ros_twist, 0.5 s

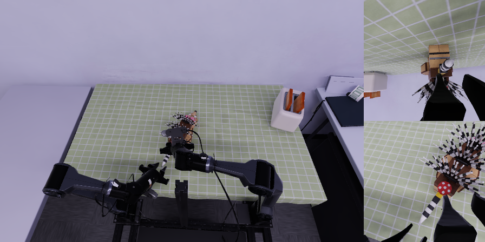R 235 82 210, 64 20 -74, 23 -97 -6, 35. L 159 149 120, 72 -33 -61, 45 89 5, 31. Camera -195 18 1016, 57 4 -82, 3 -100 -2

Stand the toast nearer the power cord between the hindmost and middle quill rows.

right_twist: {linear: {x: 0.068, y: -0.107, z: 0.057}, angular: {x: -0.02, y: 0.05, z: -0.08}}
right_gripper: {position: 0.034}
left_twist: {linear: {x: 0.025, y: 0.011, z: 0.003}, angular: {x: -0.66, y: 0.17, z: 0.18}}
left_gripper: {position: 0.032}
